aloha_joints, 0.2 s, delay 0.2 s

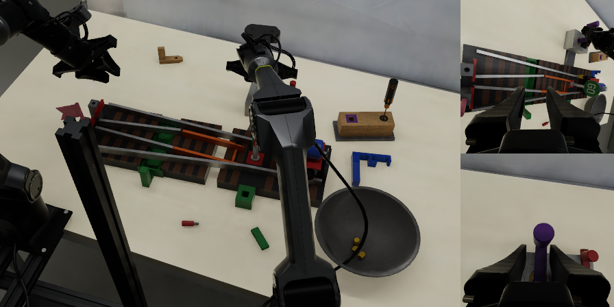R joints 28 139 -114 -20 36 34, 541 -12 82, 59 10 -80, 19 -98 2, 29. L joints 13 76 -54 -37 60 9, 292 247 207, 40 -43 -81, 28 -78 56, 28. Camera -360 -317 960, 57 25 -78, 40 -92 0
[0.221, 1.334, -0.934, -0.650, 1.048, 0.149, 0.28, 0.484, 2.425, -1.991, -0.353, 0.630, 0.593, 0.29]

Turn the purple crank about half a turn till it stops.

[0.221, 1.334, -0.934, -0.650, 1.048, 0.149, 0.28, 0.464, 2.493, -2.226, -0.282, 0.795, 0.491, 0.30]
